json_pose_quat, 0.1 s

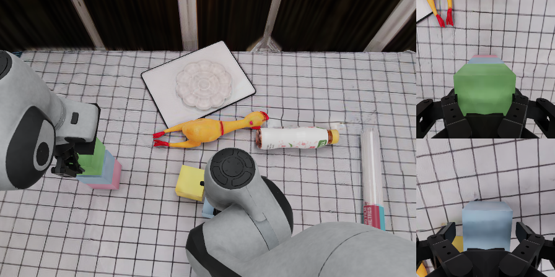R 385 -45 78, 1 -1 -100, -98 18 -1, 85. L 458 276 207, 0 0 -100, -100 -1 0, 61. Camera 250 -5 857, 36 0 -93, 3 -100 1
{"right": {"position": [0.385, -0.045, 0.078], "rotation": [0.003, -0.641, 0.768, -0.007], "gripper": 0.085}, "left": {"position": [0.458, 0.276, 0.207], "rotation": [0.001, 0.712, -0.702, -0.001], "gripper": 0.061}}

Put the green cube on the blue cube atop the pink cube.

{"right": {"position": [0.383, -0.048, 0.051], "rotation": [0.000, -0.638, 0.770, -0.002]}, "left": {"position": [0.457, 0.275, 0.195], "rotation": [-0.001, 0.712, -0.702, 0.000], "gripper": 0.021}}
